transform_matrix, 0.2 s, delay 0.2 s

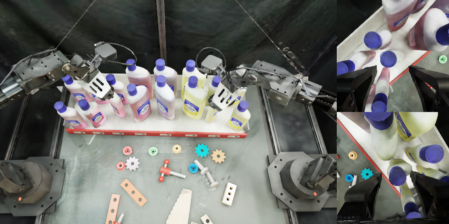R 239 -175 194, 22 27 -94, 78 -62 0, 53. L 268 197 217, 23 -23 -95, -69 -73 1, 53. Camera -140 -20 875, 44 1 -90, -1 -100 -2
right matrix: 0.580 0.785 0.220 0.239 0.735 -0.620 0.274 -0.175 0.351 0.002 -0.936 0.194; gripper: 0.053
left matrix: 0.691 -0.685 0.229 0.268 -0.646 -0.728 -0.228 0.197 0.324 0.010 -0.946 0.217; gripper: 0.053

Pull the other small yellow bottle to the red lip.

right matrix: 0.580 0.787 0.210 0.238 0.742 -0.616 0.265 -0.178 0.338 0.002 -0.941 0.188; gripper: 0.054
left matrix: 0.688 -0.686 0.237 0.271 -0.645 -0.727 -0.235 0.193 0.334 0.009 -0.943 0.221; gripper: 0.054
